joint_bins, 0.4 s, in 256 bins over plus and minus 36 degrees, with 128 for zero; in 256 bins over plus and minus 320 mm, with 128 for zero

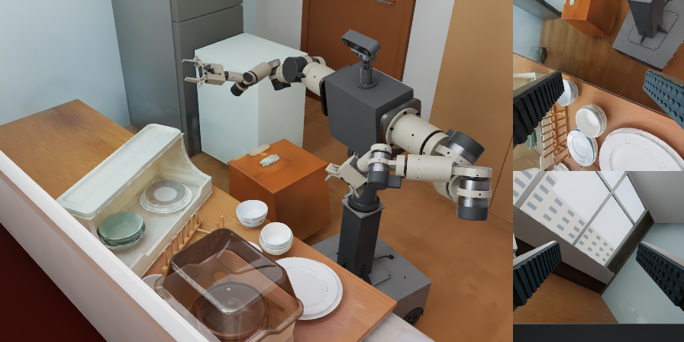R joints 113 -25 67 106 -66 -34 -93, 544 -604 394, 94 -6 33, -25 -77 59, 76. L joints -53 44 33 -103 32 -61 -64, 376 218 242, -6 -60 -80, -45 73 -52, 76. Base. Head 0 32. Camera 1337 1287 1271, -43 -71 -56, -86 52 0

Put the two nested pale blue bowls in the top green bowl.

128 128 128 128 128 128 128 255 128 128 128 128 128 128 128 255 135 130 128 128 128
